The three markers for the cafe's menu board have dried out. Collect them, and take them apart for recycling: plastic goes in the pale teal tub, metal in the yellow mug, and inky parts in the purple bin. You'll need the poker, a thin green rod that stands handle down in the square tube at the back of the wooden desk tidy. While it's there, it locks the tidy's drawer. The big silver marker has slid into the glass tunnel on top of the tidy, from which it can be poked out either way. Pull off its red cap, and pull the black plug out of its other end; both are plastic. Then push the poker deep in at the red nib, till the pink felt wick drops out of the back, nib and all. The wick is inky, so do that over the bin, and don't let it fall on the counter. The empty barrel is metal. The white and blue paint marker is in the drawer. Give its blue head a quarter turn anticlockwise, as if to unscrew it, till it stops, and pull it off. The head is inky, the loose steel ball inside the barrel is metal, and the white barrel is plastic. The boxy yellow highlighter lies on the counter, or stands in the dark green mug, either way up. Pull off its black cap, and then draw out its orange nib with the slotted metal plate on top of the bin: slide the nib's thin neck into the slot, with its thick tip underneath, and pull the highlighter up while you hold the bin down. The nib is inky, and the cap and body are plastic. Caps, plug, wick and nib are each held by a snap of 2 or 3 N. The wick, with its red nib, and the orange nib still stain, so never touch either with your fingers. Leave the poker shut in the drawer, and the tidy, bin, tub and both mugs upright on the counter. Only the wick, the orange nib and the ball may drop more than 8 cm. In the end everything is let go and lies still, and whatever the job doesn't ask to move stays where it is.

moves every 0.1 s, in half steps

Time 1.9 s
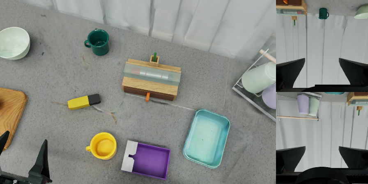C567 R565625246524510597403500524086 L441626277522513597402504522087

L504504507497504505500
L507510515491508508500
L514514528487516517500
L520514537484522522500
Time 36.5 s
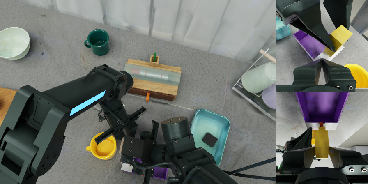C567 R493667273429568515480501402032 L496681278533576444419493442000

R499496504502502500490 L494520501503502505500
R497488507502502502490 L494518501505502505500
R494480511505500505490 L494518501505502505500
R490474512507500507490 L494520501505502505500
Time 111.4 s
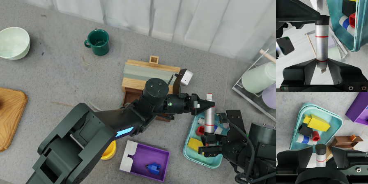C567 R552674286470581551405471488047 L556664307598517506482590540028

R499514513
R501508506
R503504504498504500460
R502504502498504500460
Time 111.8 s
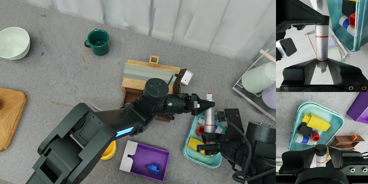C567 R552675287470580551405471489031 L556664307598517506482590540028

R502504502498502498466
R498502500500500500472
R498502500500500500473
R498502500500500500473
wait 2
R498504492496500501490 L501494504502500498490
R497508486494500501490 L500490508504498497490
R495518475486500503490 L498482519505494495490
R494528460480500504490 L496472531509490494490
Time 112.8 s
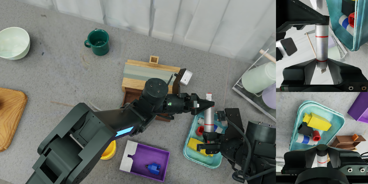C567 R552675287471581551405472490028 L556664307598517506482590540028

R493530455478500502490 L496466538511486492490
R491536447474500503490 L494462542513486491490
R491536445474500503490 L495460544513486491490
R492530453480500502490 L496460540513488491490
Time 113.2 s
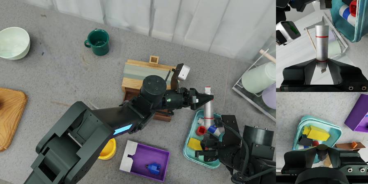C567 R551680280469585542405469493028 L555660312598513512482588543028

R500508482496500501490 L500478520505496497490
R505498497504502499490 L502500510498500500490
R506494501510502498490 L501510506495504503490
R507488505512500498490 L501514506493506506490
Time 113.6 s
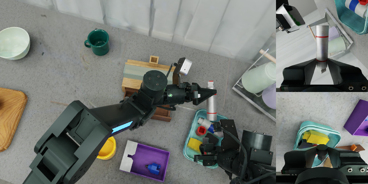C567 R551680279469585543405469493028 L556656314599511511485588545028

R510486508514500497490 L499524504491506508490
R510486508516500499490 L499528504491506508490
R505490505512502498490 L496524501493506507490
R503490504505502497490 L494520499497506507490
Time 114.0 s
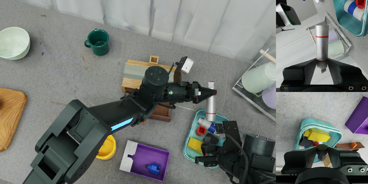C567 R551679279471582548405471492028 L557658314599515506484589542028

R501488504498508488490 L480512492506514507490
R502488502490514482490 L468502484512522510490
R500488498483520475490 L458500474517530513490
R504490497480524471490 L452500473521534512490
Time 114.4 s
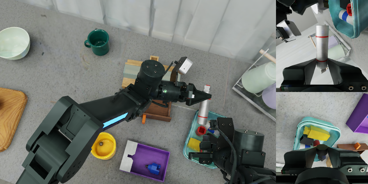C567 R550677280484588544402482500028 L551658310598520493486585550028

R505512495483522477490 L448516468521536512490
R509532494486518482490 L448530464519538514490
R509546496492512491490 L449536461519540514490
R506544501499506496490 L447536462521540514490
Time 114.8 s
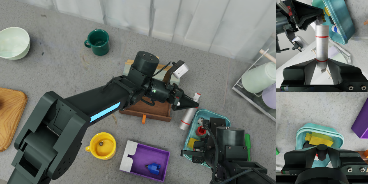C567 R550684279495592538401491509028 L543661305592529475493577563028

R507524505 L449534461519538512490
R507508503 L454538463515534511490
R507500505 L458538466508528509490
R507500503 L463532469506524507490
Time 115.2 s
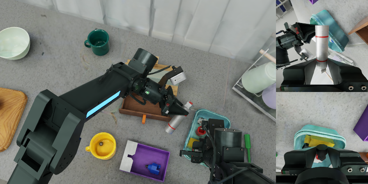C567 R550686279495592539401491509028 L536665300584538462501569572028

R506500501 L470522473503518505490
R506498501 L475518479501516506490
R506498501 L478520482501512506490
R506498501 L476520482499510506490
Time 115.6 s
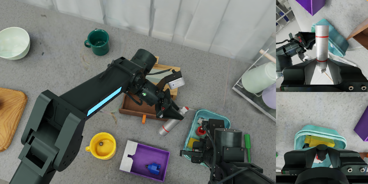C567 R550686279496592539401491510028 L533667298580542456507566575028

R504498501 L479518486499508504490
L481516488499510504490
L481516486499510506490
L483512485495506505490
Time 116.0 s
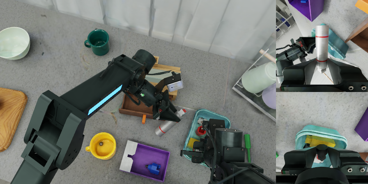C567 R551686279496592539401492510028 L531668297577545454510563577028

L487510488493502504490
L490508492493500504490
L493508493495500503490
L493508493493500504490
L493508493492500502490
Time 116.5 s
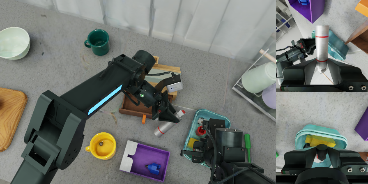C567 R551686279496592539401492510028 L530669296576545453509564576028

L493506493494500501490
L497502496
hold
hold
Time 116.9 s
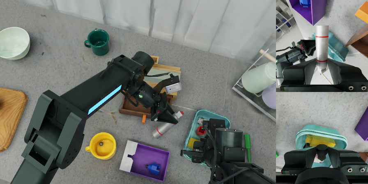C567 R551686279496592539401492510028 L529669296576545452509565575028

hold
hold
hold
R500500500500500500515
R500500500500500500515
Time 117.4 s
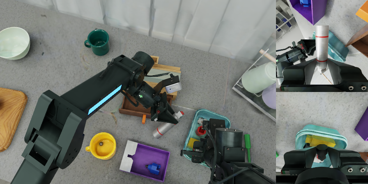C567 R551686279496592539401492510034 L529669296576544452509565575028

R500500500500500500513
hold
hold
hold
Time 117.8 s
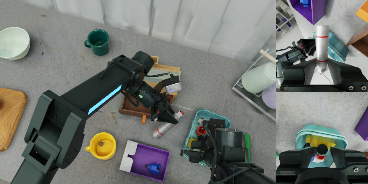C567 R551686279496592539401492510041 L529669296576544452509565575028

hold
R500496498
R501490496
R513464493496500499500
R524444489494498499500
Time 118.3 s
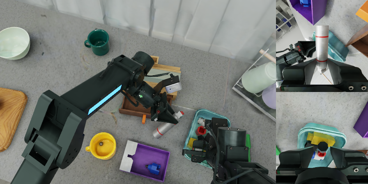C567 R552681279497592539401492511041 L529669296576544452509565575028

R546448497487496499494
R561468500483496497494
R561482500479494498500
R563498499477492499500
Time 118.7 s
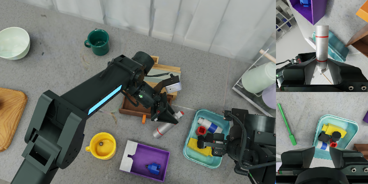C567 R565674281499595531401495511036 L529669296576544452509565575028

R564510503478492501500
R568518504478492501500
R541516500484494501500
R537524501486492501500
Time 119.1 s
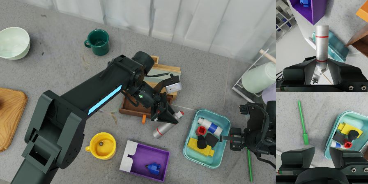C567 R576676283500598521400497509036 L529669296576544452509565575028

R540532504486492501500
R550534506485494499500
R541530502485496499500
R522520499490496500500
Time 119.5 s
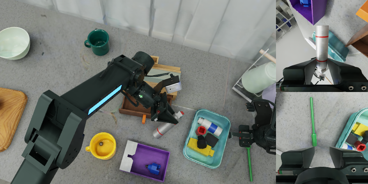C567 R585680284500599514400499508036 L529669296576544452509565575028

R516520497492496502500
R514520499492496502500
R514520499492496502500
R512518498494498501500
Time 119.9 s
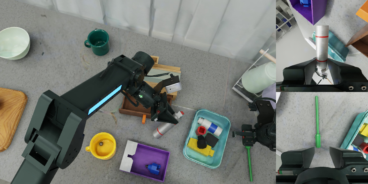C567 R588683285500599510400499507036 L529669296576544452509565575028

R510516498494498501500
R510516498
R509516496494498501500
R505514497
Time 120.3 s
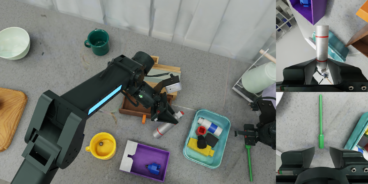C567 R591685285500600509400500507036 L529669296576544452509565575028

R503512495
R499510496
R499508496
R497508496
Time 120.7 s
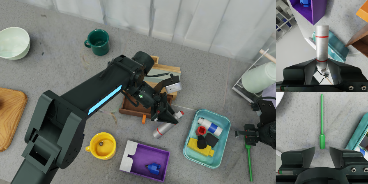C567 R591685285500600508400500507036 L529669296576544452509565575028

R497506496
R497506496
R497506496
R497506496
R498504498
hold
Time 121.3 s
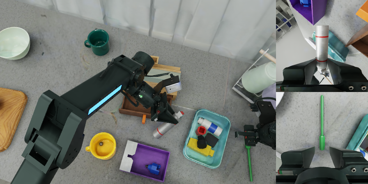C567 R591686285500600507400499506036 L529669296576544452509565575028

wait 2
R498508500 L497492484502506500490
R498516500 L494482469504514497490
R498524502 L489468447505522497490
R498528502 L487454437507526494490
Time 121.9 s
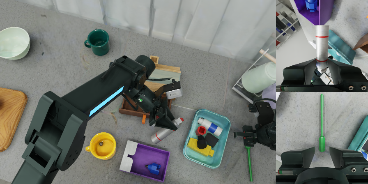C567 R591689285500600507400499506036 L528667289572544446517564575028

R498528502 L488452439509526494490
R498528502 L484466434509528494490
R497526505 L481476426509532496490
R496520503 L484486440510526498490
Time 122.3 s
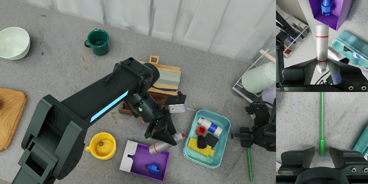C567 R591694285500600507400499506036 L526661277563543436532560573028

R498510502 L486508454508520498490
R499504504 L486530464508518498490
R498502502500500500464 L487538478506512501490
R498502500500500500464 L491536487502506502490
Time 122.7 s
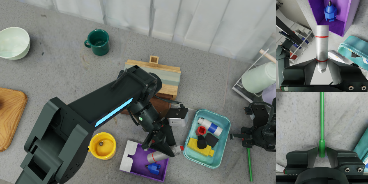C567 R591695285500600507400499506019 L525665271559544432540557571028

R498500500500500500478 L493524497
R498500500500500500485 L494512499
R496488501502500500485 L494504499
R496476501502500500485 L494504499
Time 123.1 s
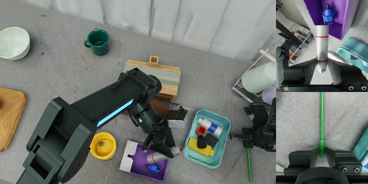C567 R591694285500600507400499506016 L525666271559544432540557571028

R488452500511506502490 L494504499
R481438498520512506490 L494502499
R471434500530520508490 L496502501
R468436503537524511490
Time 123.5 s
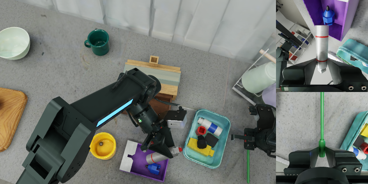C567 R586684283497598519401494513016 L525667271558544432540557571028

R466436505539526510490
R465434509539526510490
R465434509541526510490
R467434507541526512490
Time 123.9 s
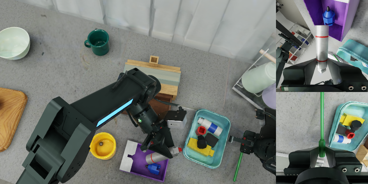C567 R579673283495591541405484526016 L524667271558545432540558571028

R469432506541526512490
R469430508541526512490
R467430509541526512490
R469430506541528512490
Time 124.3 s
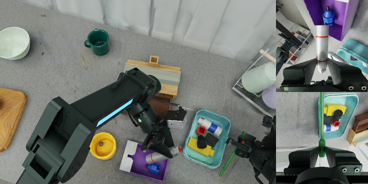C567 R572663282497579561411470534016 L524667271558545432540558571028

R469428506541528510490
R473426506543528510490
R475424505543530510490
R475424505543530510490
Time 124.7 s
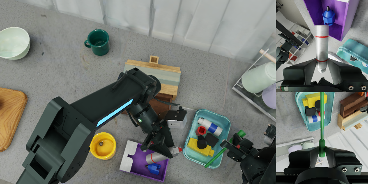C567 R564651282503562578419455538016 L524667271558545432540558571028

R476426503541530510490
R482432502537526509490
R490446502530522508490
R490456502526518507490
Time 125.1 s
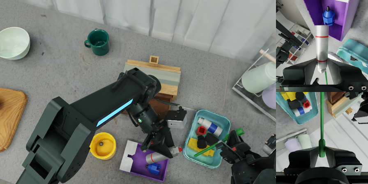C567 R559642282510547587427444539016 L524667271558545432540558571028

R490464500521516504490
R490464500519514504490
R494468499517514503490
R498474500515512501490
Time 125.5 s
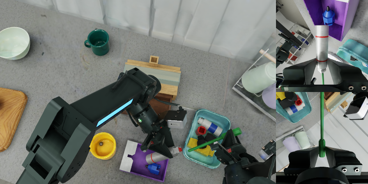C567 R556639281514540590431439538016 L524667271558545432540558571028

R500484498511508502490
R498490498510506500490
R493494497508506500490
R494490499508506500490
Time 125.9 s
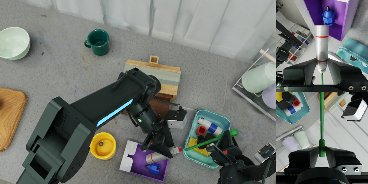C567 R554639281516538591432437538016 L524667271558545432540558571028

R500488500508506500490
R502490502506506499490
R504492501504504499490
R506490501
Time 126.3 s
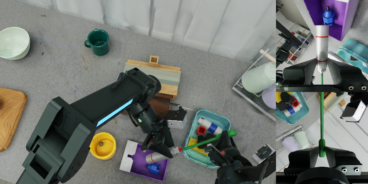C567 R553639281516537591432437538016 L524667271558545432540558571028

R506488501
R506490501
R506490501
R504492501
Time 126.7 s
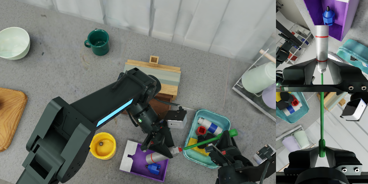C567 R554638281517536592432437538016 L524667271558545432540558571028

R502492502
R502496500
hold
hold
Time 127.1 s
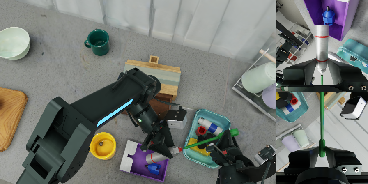C567 R554637281518535592433436537016 L524667271558545432540558571028

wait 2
R498502498
R496504499
R493506497
R491510498
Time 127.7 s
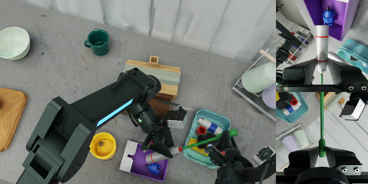C567 R553638281518535592433436537016 L524667271558545432540558571028

R489512498
R489510498
R489514496 L502496500502500498490
R487520495496498499490 L506492501501500496490
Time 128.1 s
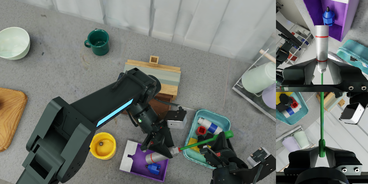C567 R552640280518535592433436538016 L524667271557545432540557572028

R480526494494496499490 L509488502501498494490
R476530491492494500490 L513482501498498490490
R472532492494494501490 L511484502498498492490
R476524495500498500490 L506488501
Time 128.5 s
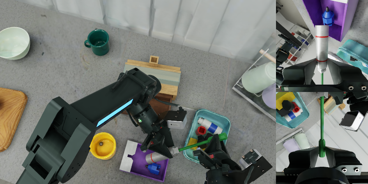C567 R549643280519535592432437538016 L524667271557546432540557572028

R470528494 L504492501499498496490
R464534493498498500490 L506490499
R462536492 L508490498
R462536492 L508490500
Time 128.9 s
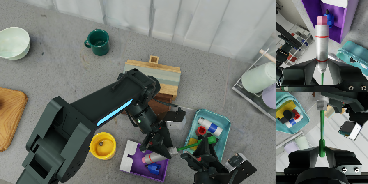C567 R543648279520534592432437538016 L523669271557547432539557572028

R460536492 L508488500499498496490
R453544489496494503490 L514480499496498493490
R451544490495490503490 L519474494492496489490
R466532493496494501490 L517478494494498491490
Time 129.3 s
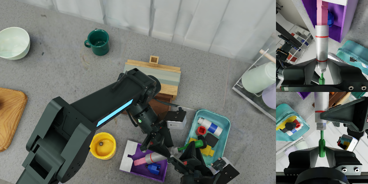C567 R536654277518535592432437538016 L524667271558545432540557572028

R485514497 L506490501
hold
R521482504 L502498502
R538466506 L507494503
